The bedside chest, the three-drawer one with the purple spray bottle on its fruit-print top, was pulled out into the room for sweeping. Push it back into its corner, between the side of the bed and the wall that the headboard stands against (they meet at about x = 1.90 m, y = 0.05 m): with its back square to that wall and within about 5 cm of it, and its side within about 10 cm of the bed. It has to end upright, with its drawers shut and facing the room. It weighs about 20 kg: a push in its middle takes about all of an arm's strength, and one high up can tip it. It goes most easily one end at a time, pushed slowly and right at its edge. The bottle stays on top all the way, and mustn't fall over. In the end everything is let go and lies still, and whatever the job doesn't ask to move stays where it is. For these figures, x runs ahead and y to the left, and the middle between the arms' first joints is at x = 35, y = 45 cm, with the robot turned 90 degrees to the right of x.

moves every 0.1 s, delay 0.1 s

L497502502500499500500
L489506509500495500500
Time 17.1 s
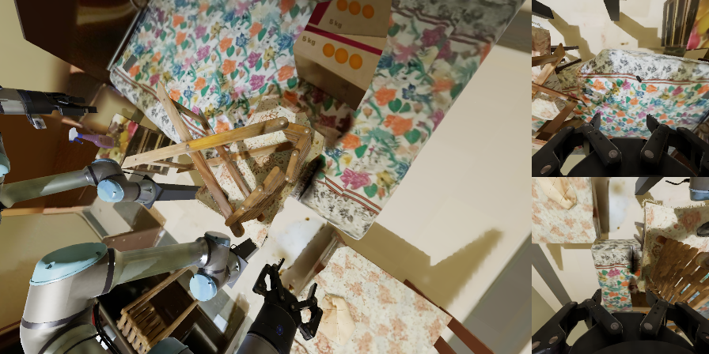C573 R490621203525588540419497558087 L284619343525589538417500556087

L476514518500488500500
L461522527500482500500
L446529532501476500500
L431534534501472501500
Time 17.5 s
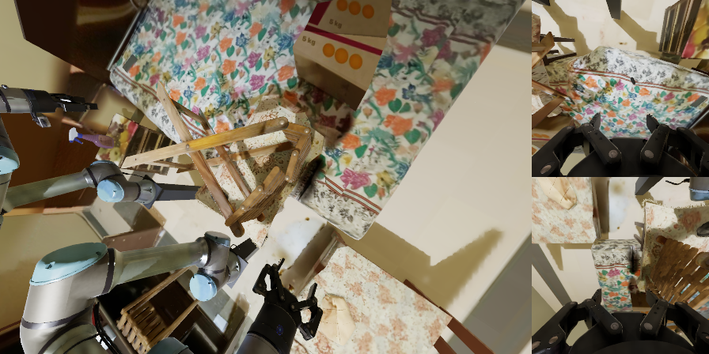C573 R490621203525588540419497558087 L274624350519589542409500542087

L416539531501467501500
L403544525500464500500
L392547515501462500500
L384549501501460500500
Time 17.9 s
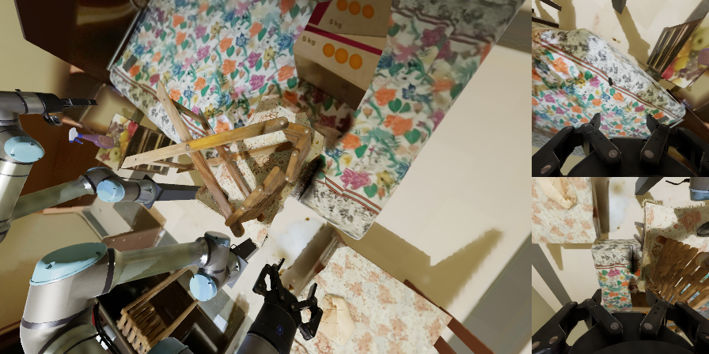C573 R490621203525588540419497558087 L243638360500588547400500501087

L379549486502459501500
L379549470502459501500
L384548455501460501500
L392546441501461501500
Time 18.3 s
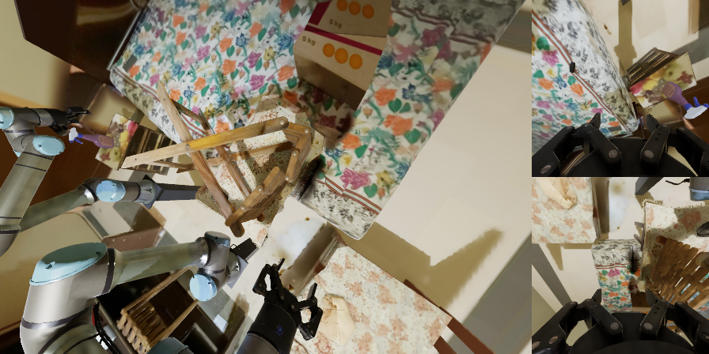C573 R490621203525588540419497558087 L199656354476587543413499451087

L404543432501462501500
L417539426502465502500
L432534426501468501500
L447529430501473501500
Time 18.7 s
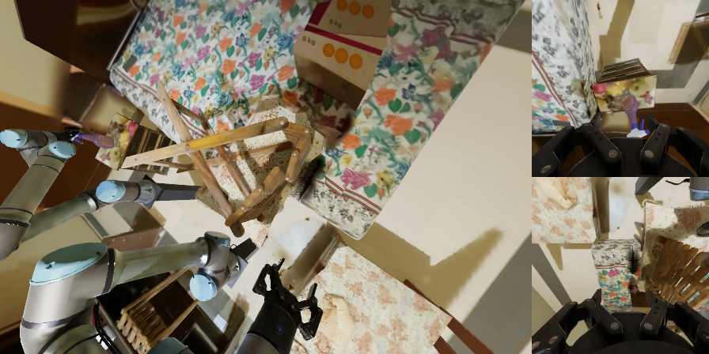C573 R490621203525588540419497558087 L165671330457586529444500417087

L461524440501478501500
L473518453501484501500
L485511471500490501500
L494505487499496500500
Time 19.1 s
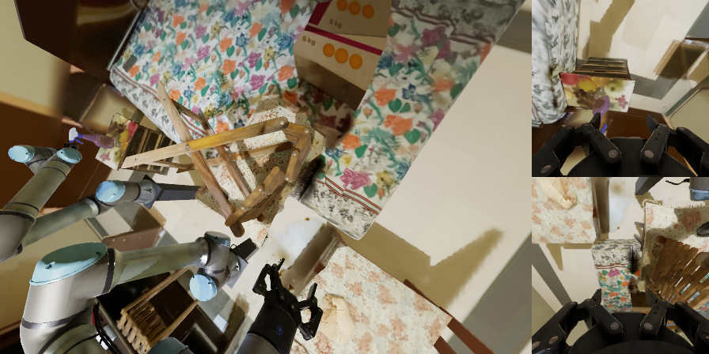C573 R490621203525588540419497558087 L151679310450585518468501405087

L499502497
hold
hold
hold
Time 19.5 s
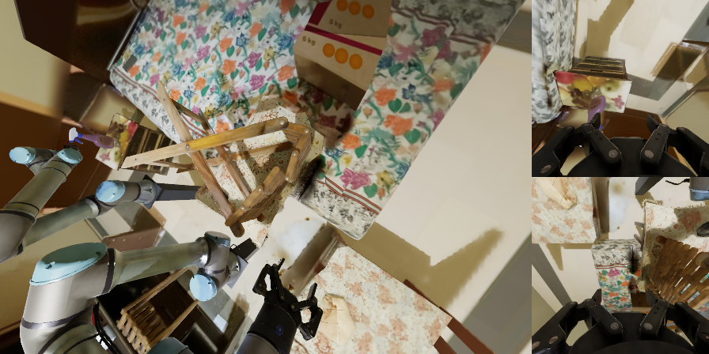C573 R490621203525588540419497558087 L150680307450585516470500405087

L498506500500499500460
L497512499500499499460
L497517498500499499460
L498517497500500499460
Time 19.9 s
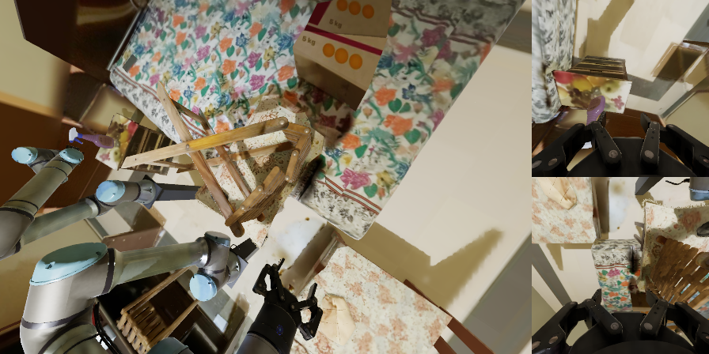C573 R490621203525588540419497558087 L149682308450585516471500404061

L498517498500500499460
L497517498499499499460
L497514498499499499471
L498514498499499499487
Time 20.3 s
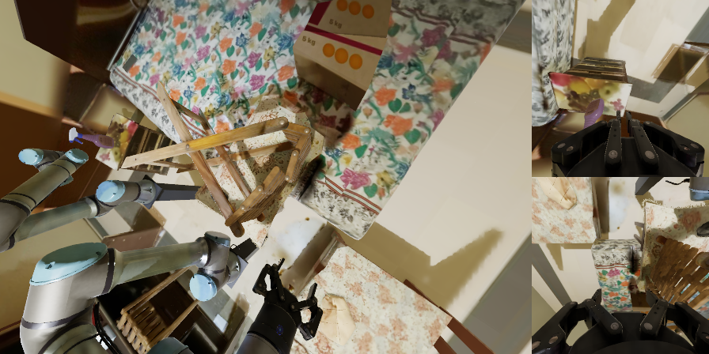C573 R490621203525588540419497558087 L148688307451586515471500404008

L498515497500500499495
L498517498
L497517497500499499500
L497517498
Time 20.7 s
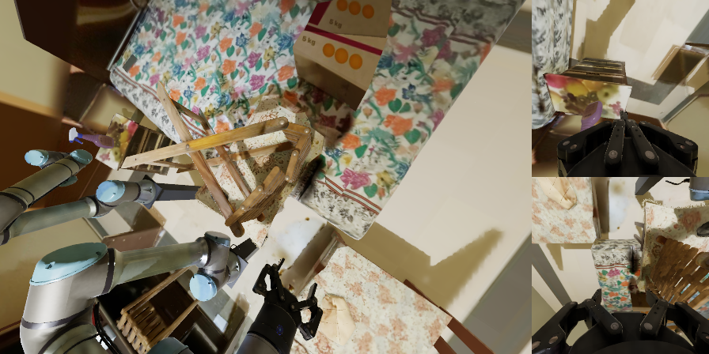C573 R490621203525588540419497558087 L147693307452586515471500404000

L497517497
L498514498500500499500
L498514498
L498515498499499498500
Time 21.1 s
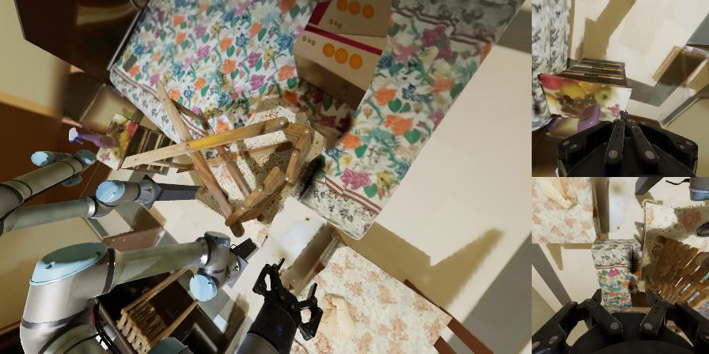C573 R490621203525588540419497558087 L146699306452587514472501404000

L497517497
L497516498
L497516498
L498517498500500499500
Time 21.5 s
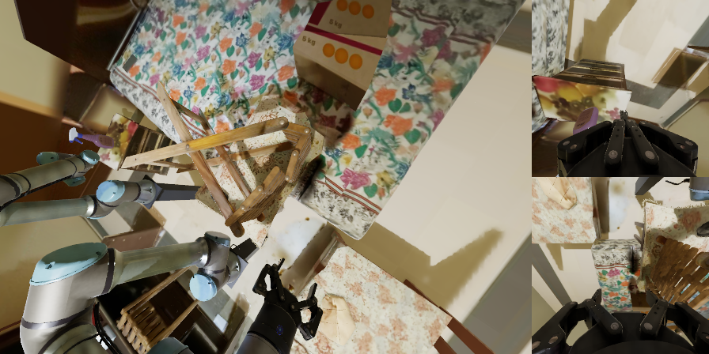C573 R490621203525588540419497558087 L145704306453587513473500404000

L498514498
L498514498500499499500
L498514498
L498517497499499499500
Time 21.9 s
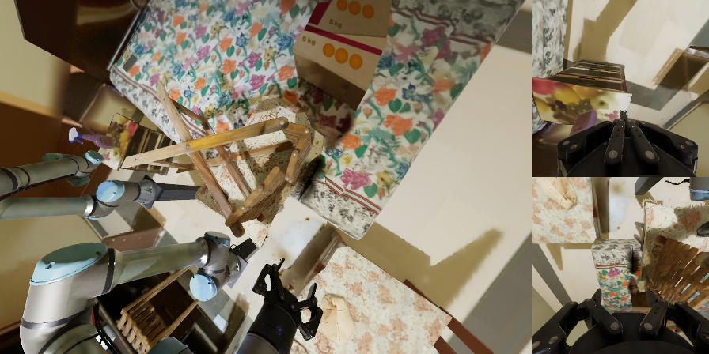C573 R490621203525588540419497558087 L144710305454588513474501404000

L497517497
L497517497499499498500
L497516498
L498513499
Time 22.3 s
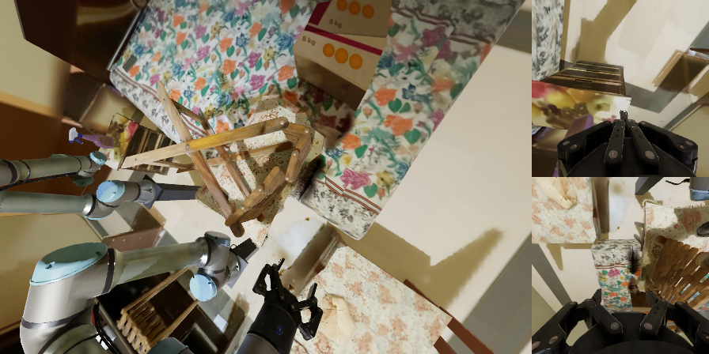C573 R490621203525588540419497558087 L143716304455589512475500403000

L498513499
L498514498500499499500
L497517497
L497517498
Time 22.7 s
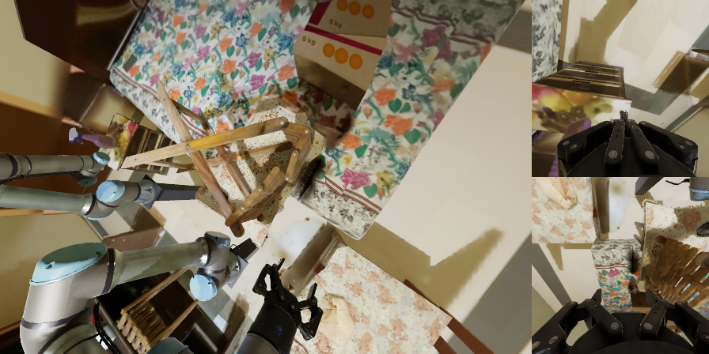C573 R490621203525588540419497558087 L143721304456589512475500403000

L497516498499500499500
L497516498
L497513498500499499500
L498514499
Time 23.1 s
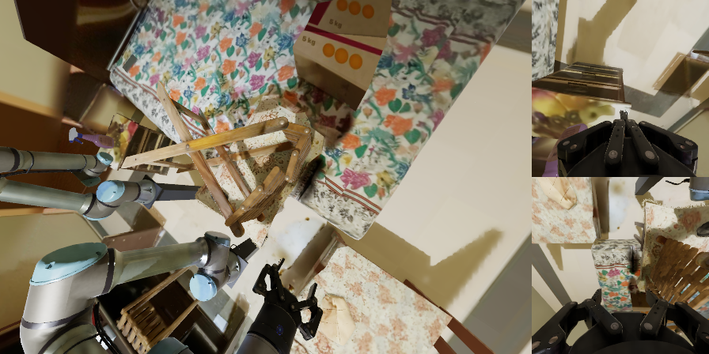C573 R490621203525588540419497558087 L142727304457590511476500403000

L497513499
L497516499
L496516499
L497517499
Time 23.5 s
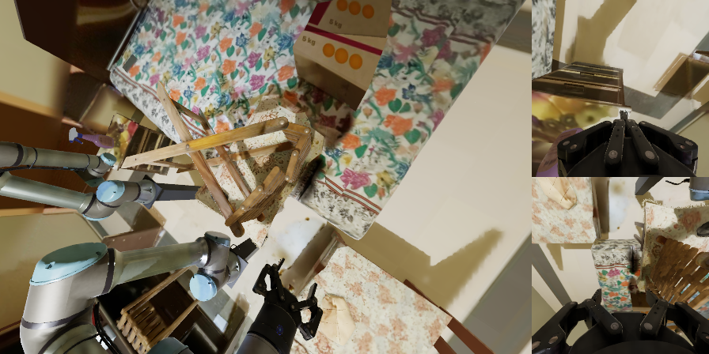C573 R490621203525588540419497558087 L141732303457590511477501403000

L497516498
L498513498
L497513499
L496514500500499501500
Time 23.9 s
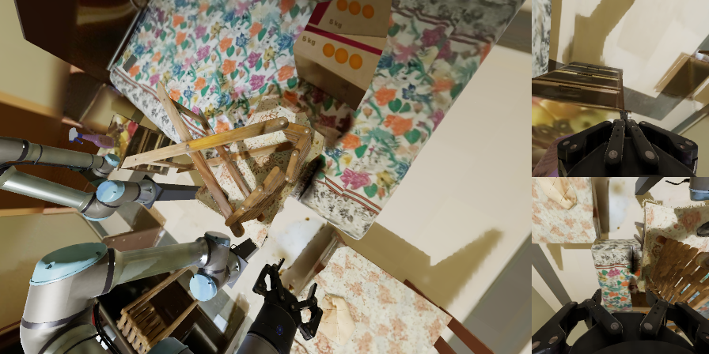C573 R490621203525588540419497558087 L140737303457590511477501403000

L496516500
L496516499500499502500
L496515500500500502500
L496514499500500502500
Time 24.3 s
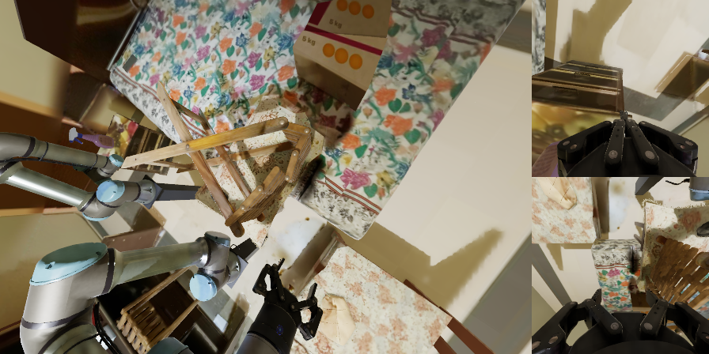C573 R490621203525588540419497558087 L138743303456589511478500403000

L497512500500500502500
L498508499
L498507500501500502500
L497507501
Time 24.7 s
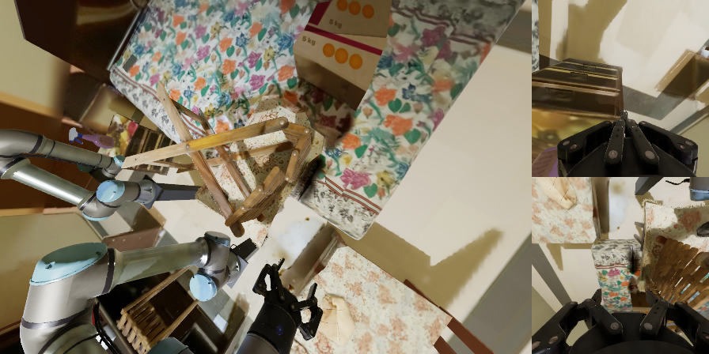C573 R490621203525588540419497558087 L137747303454588511478500403000

L497509500501500503500
L497508500
L498508499500500503500
L498507500
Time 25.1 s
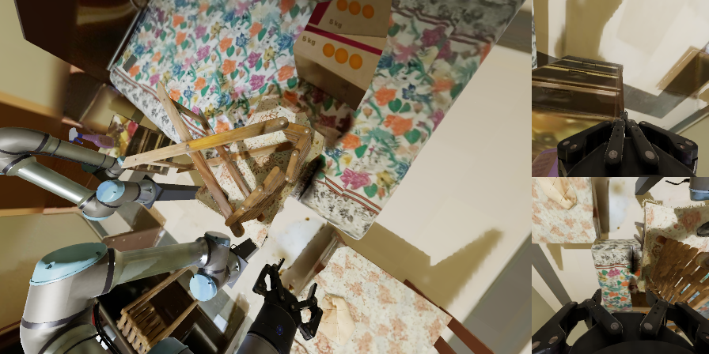C573 R490621203525588540419497558087 L136749303451586512478501403000

L498506500500500502500
L498505501
L498505500500500502500
L499504500
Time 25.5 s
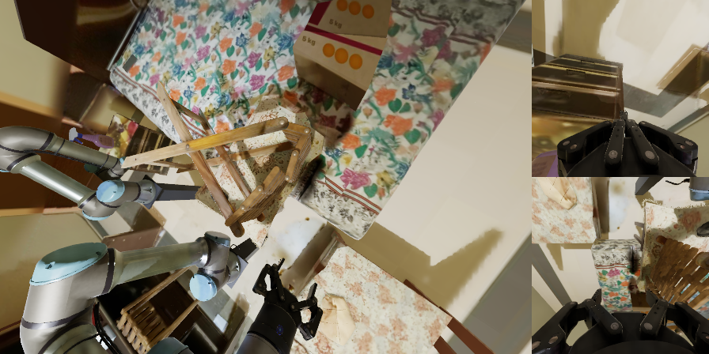C573 R490621203525588540419497558087 L135752303449585512478501403000

L499504500
L499504500500500501500
L499504500
L499503500
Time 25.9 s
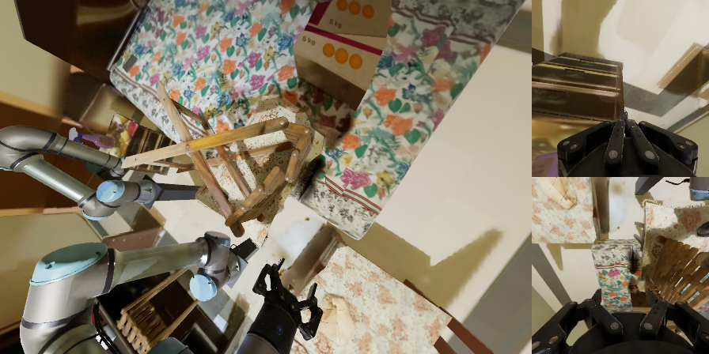C573 R490621203525588540419497558087 L135753303448585512478500403000

L499502501500500501500
L499503500
L499503500
L499503500501500501500
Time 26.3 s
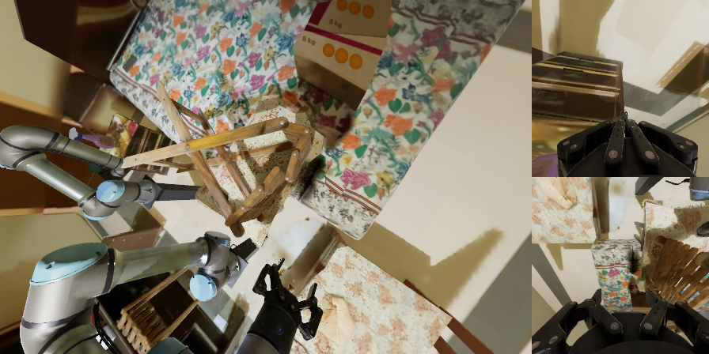C573 R490621203525588540419497558087 L134754303447584512478500403000

L499502500
L499503499
L499503499500500501500
L499503499
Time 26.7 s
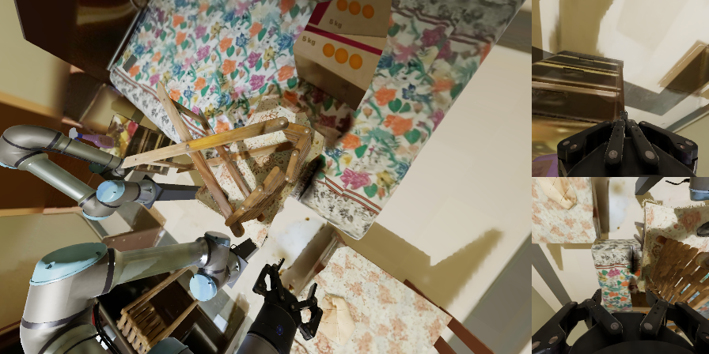C573 R490621203525588540419497558087 L134755304447584513478501403000

L499502500
L500501501
hold
hold
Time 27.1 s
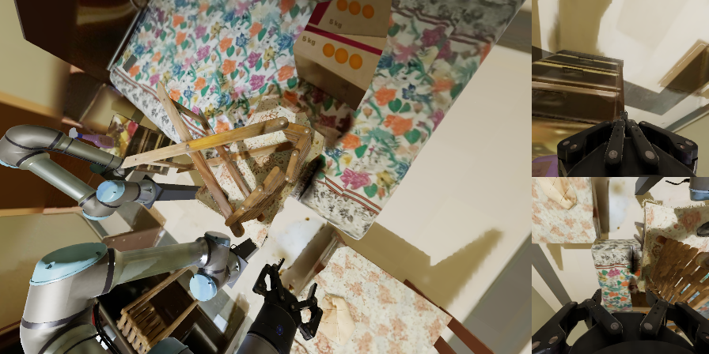C573 R490621203525588540419497558087 L134756304446583513478501403000

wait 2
L494500501
L489500503
L488500504
L490498504
L490498504
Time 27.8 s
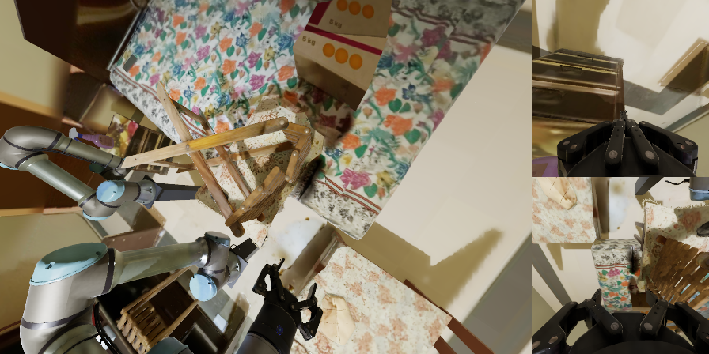C573 R490621203525588540419497558087 L131756304446583513478500403000

L489497505
L488496506
L500500500500500500500
L500500500
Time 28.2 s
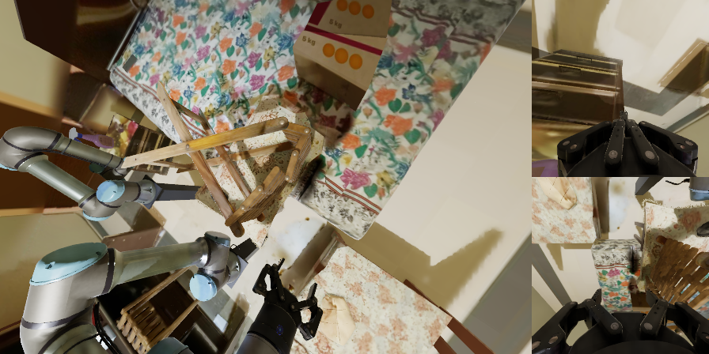C573 R490621203525588540419497558087 L130757304447584512478500403000

L511498496
L506499497
L503500499
hold
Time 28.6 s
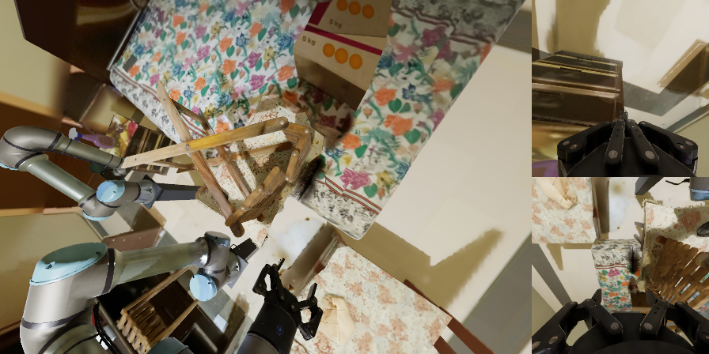C573 R490621203525588540419497558087 L132757303447584512477500403000

L495497500501500501500
L490493501
L487491501501501502500
L485491503501502502500
L485492503501503502500
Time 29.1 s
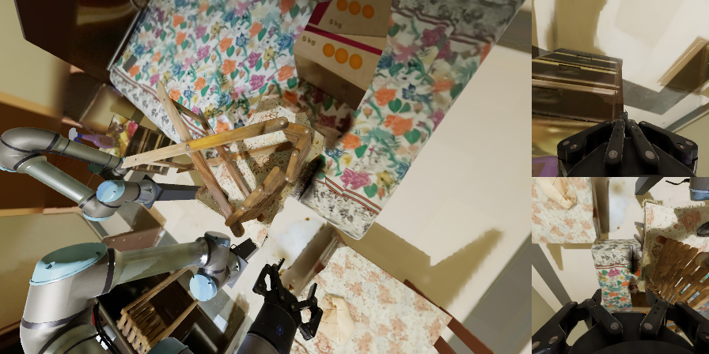C573 R490621203525588540419497558087 L129756303447584513477500403000

L500500500500500500500
L500500500
L512500499
L512501499
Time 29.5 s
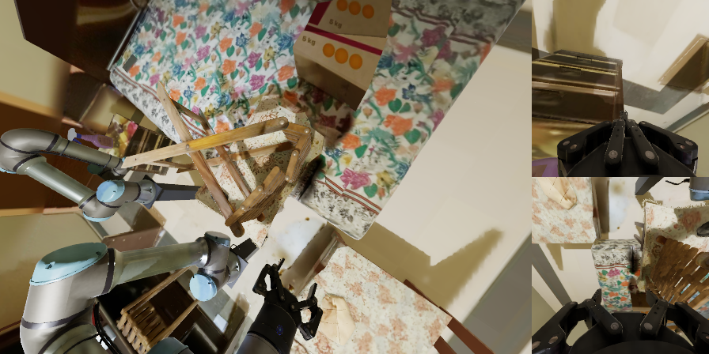C573 R490621203525588540419497558087 L130756303447584513476500403000

L505501499
L504501499
hold
L495497501
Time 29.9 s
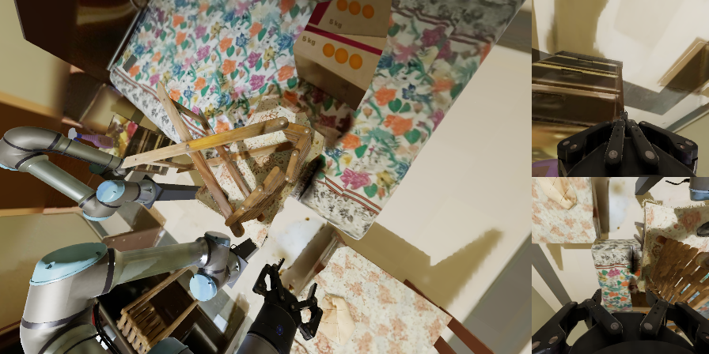C573 R490621203525588540419497558087 L132756303447584513476500403000

L489495503501500501500
L487494504
L487494504501501502500
L487494503500502501500
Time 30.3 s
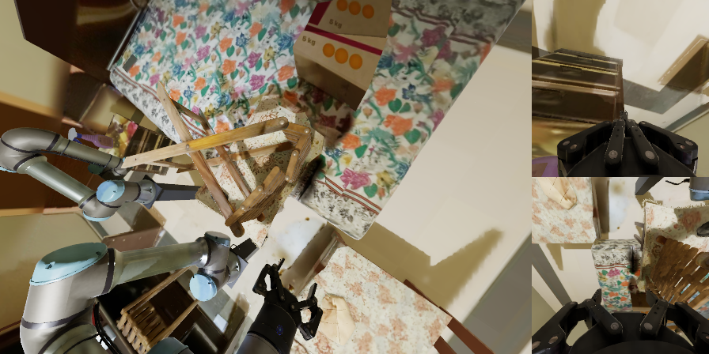C573 R490621203525588540419497558087 L129756303446583513476500403000

L487493503500503501500
L485492503
L500500500500500500500
L500500500
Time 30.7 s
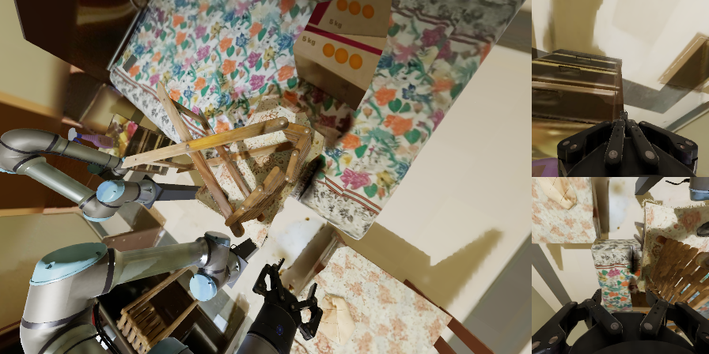C573 R490621203525588540419497558087 L127756303447584513474499403000

L507499502
L506498501
L504500500
hold
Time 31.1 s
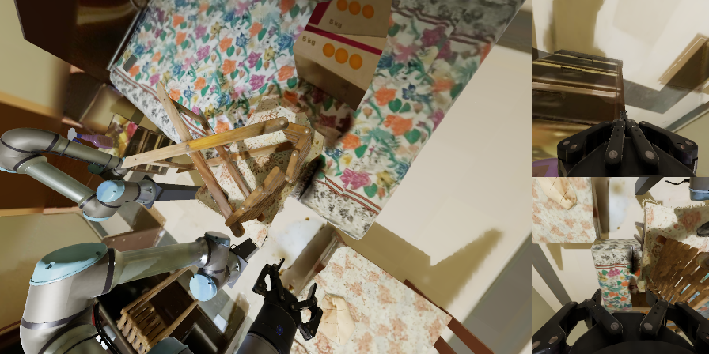C573 R490621203525588540419497558087 L129756303447584513475499403000

L495498500
L489495500501501501500
L486493500
L485492502501502501500
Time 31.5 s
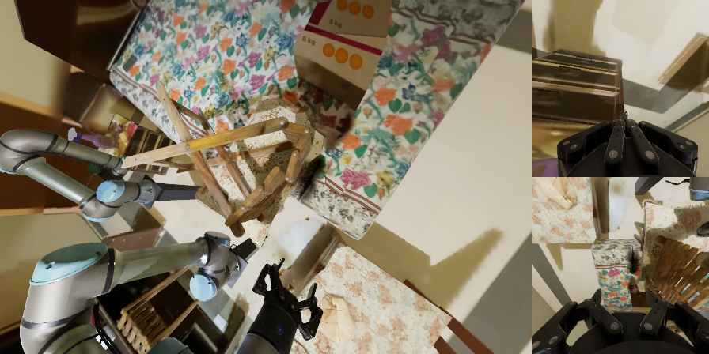C573 R490621203525588540419497558087 L127756303447583513474499403000

L486493503501503500500
L484491505501503501500
L500500500500500500500
L500500500
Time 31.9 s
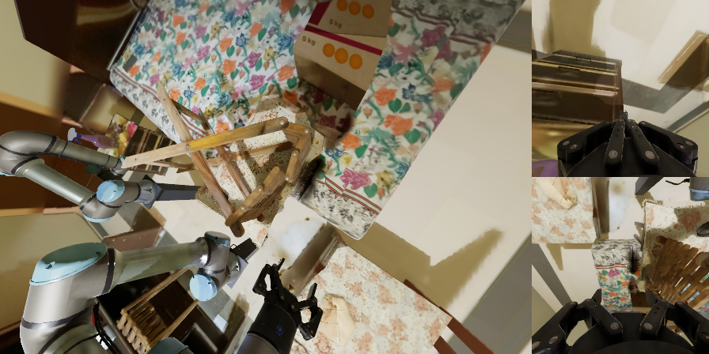C573 R490621203525588540419497558087 L125756303448584514472499404000

L513503499
L507501498
L504501499
hold
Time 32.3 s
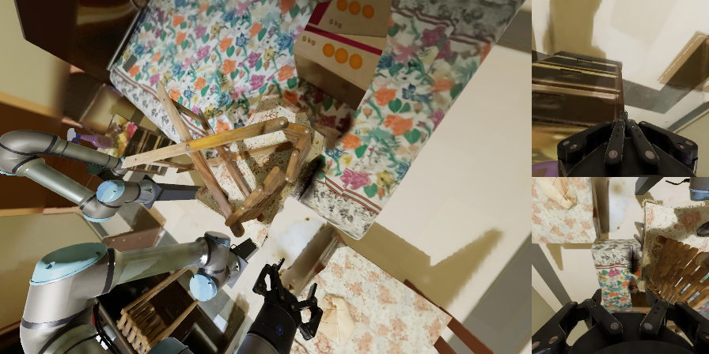C573 R490621203525588540419497558087 L127757302448584514473499404000

hold
L495497501501500501500
L489494501502500502500
L486493501502500502500
L486493502501501501500
L486493503501503501500
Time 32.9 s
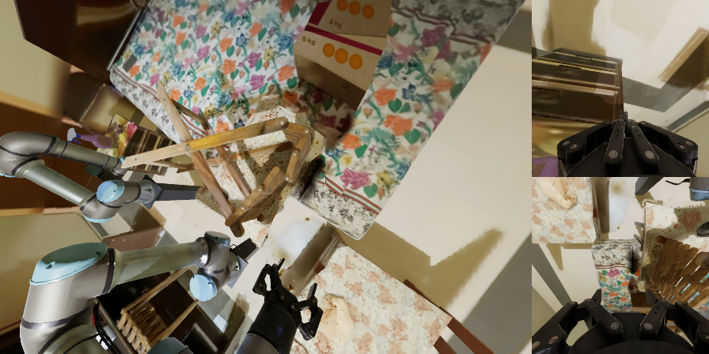C573 R490621203525588540419497558087 L124756302447583515473499404000

L486493504501503501500
L483491504502503502500
L481491505502502502500
L500500500500500500500
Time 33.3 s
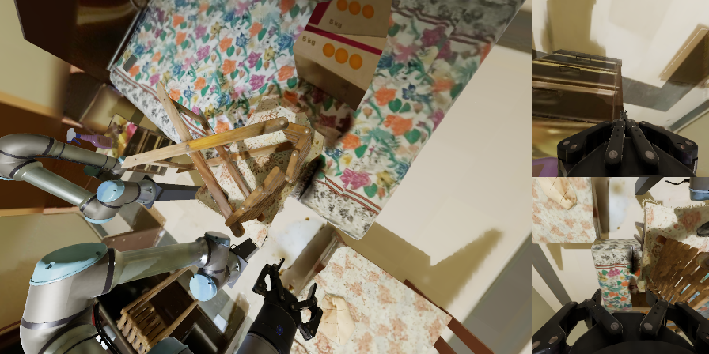C573 R490621203525588540419497558087 L123756302448584516470499405000

L500500500
L514501500
L508499500
L504500500
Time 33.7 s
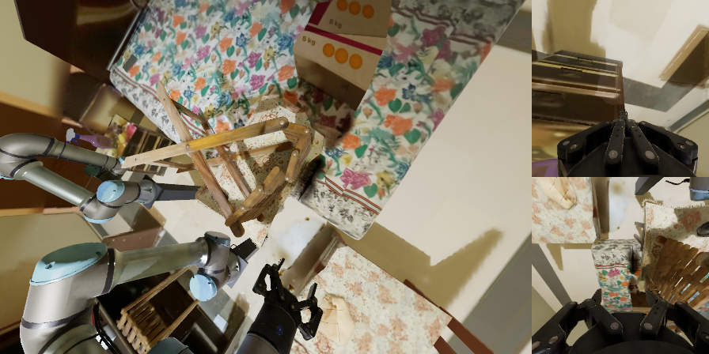C573 R490621203525588540419497558087 L123756302448584515470499405000

hold
hold
L494497501501500501500
L489495501
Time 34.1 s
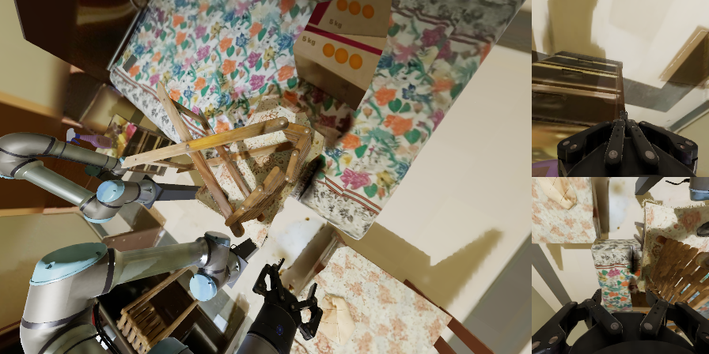C573 R490621203525588540419497558087 L124756302448584515470499405000

L486494502502500502500
L486493503501502501500
L486493503501503501500
L486494503500503500500
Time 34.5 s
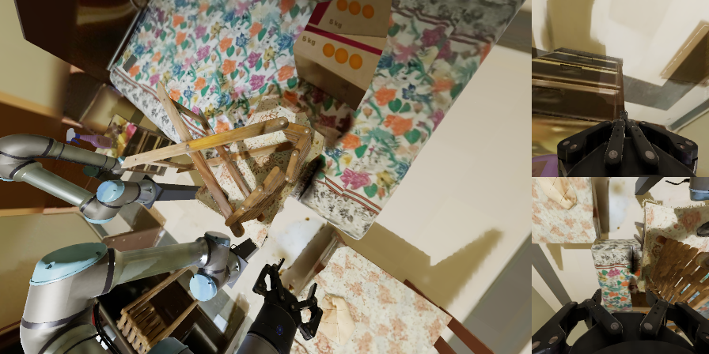C573 R490621203525588540419497558087 L120756302448584517469500405000

L483492504502502502500
L481492504502502502500
L500500500500500500500
L500500500
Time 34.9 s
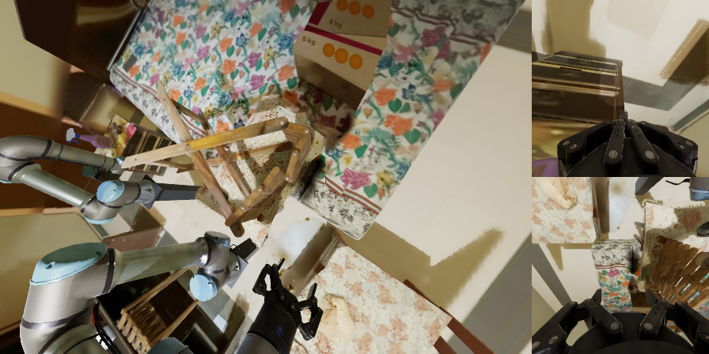C573 R490621203525588540419497558087 L119756302449584518467499406000

L513500500
L509499500
L503499501
hold
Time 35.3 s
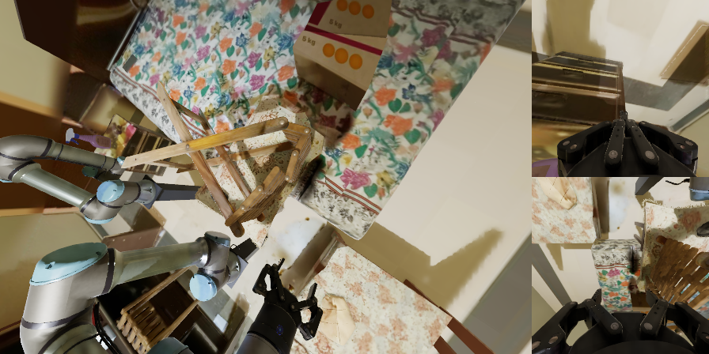C573 R490621203525588540419497558087 L121756302449584517467499405000

hold
hold
L494498500501501501500
L488496500502501502500
L485494500502501503500
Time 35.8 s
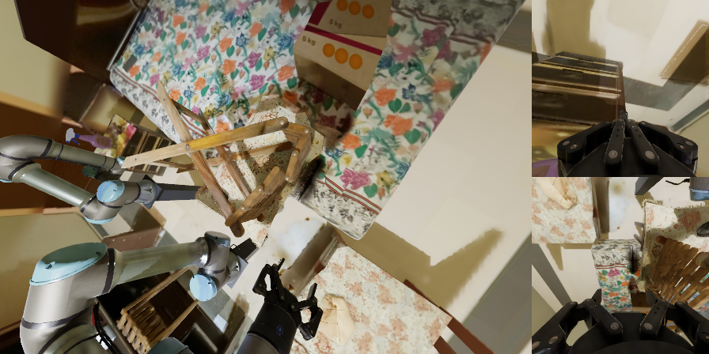C573 R490621203525588540419497558087 L120756302449584517467499406000

L486495501501502502500
L486496502
L484494504501503501500
L500500500500500500500
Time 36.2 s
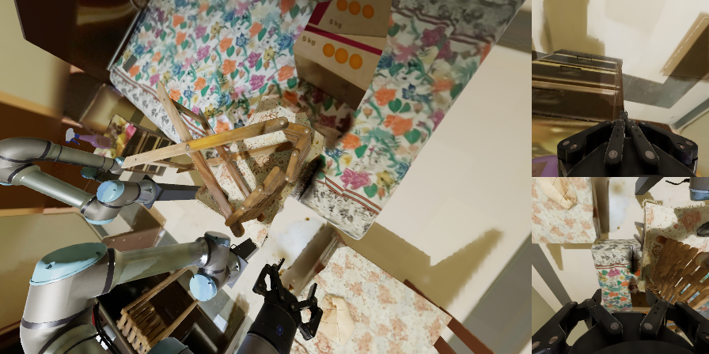C573 R490621203525588540419497558087 L117755302448584519465500406000

L500500500
L509500500
L506500499
L504502499
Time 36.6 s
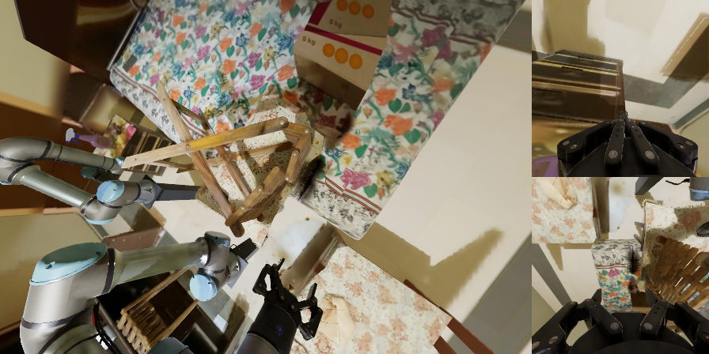C573 R490621203525588540419497558087 L118755302448583519465500406000

hold
L494500499
L488499499501500501500
L485498499
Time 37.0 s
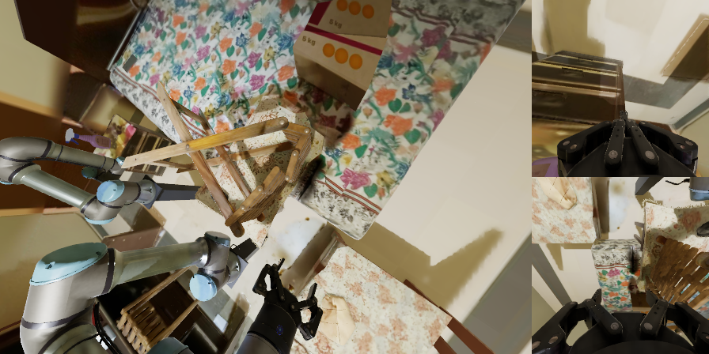C573 R490621203525588540419497558087 L118756301448584519465499406000

L486495502501502501500
L486496503
L485493505501503501500
L500500500500500500500
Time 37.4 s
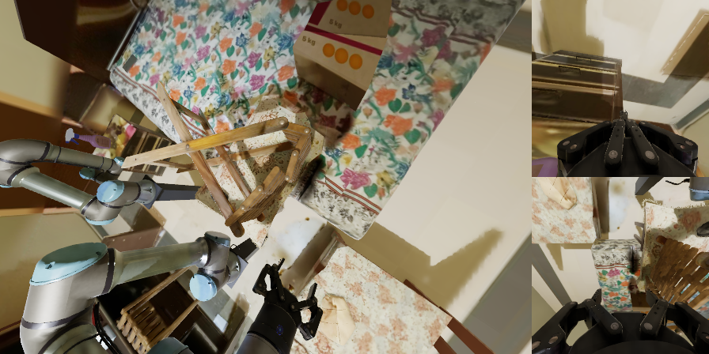C573 R490621203525588540419497558087 L115756301449584519463500407000

L500500500
L513501497
L507501498
L503501499
